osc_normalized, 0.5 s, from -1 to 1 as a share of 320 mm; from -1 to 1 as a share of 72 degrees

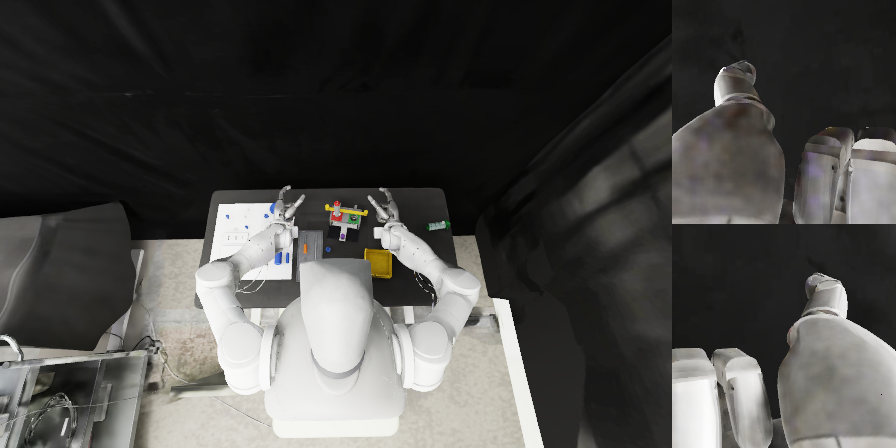R 606 -167 194, 66 75 4, -63 52 57, 94, tips -55 -43 200, -57 -153 198, -19 -77 100, 0 -79 94, 19 -84 81. L 618 163 191, 66 -75 -7, 65 61 -46, 95, tips -58 48 199, -60 159 197, -17 76 101, 2 78 95, 22 81 85. Camera 48 -4 1268, 37 0 -93, -1 -100 -1

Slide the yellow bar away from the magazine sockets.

[-0.033, 0.143, -0.021, -0.167, -0.029, 0.169, -1.00, 0.000, 0.000, 0.000, 0.000, 0.000, 0.000, 0.000, 0.000, 0.000, 0.000, 0.000, 0.000, 0.000, 0.000, 0.000, 0.000, 0.000, 0.000, 0.000, 0.000, 0.000, -1.00, 0.000, 0.000, 0.000, 0.000, 0.000, 0.000, 0.000, 0.000, 0.000, 0.000, 0.000, 0.000, 0.000, 0.000, 0.000]
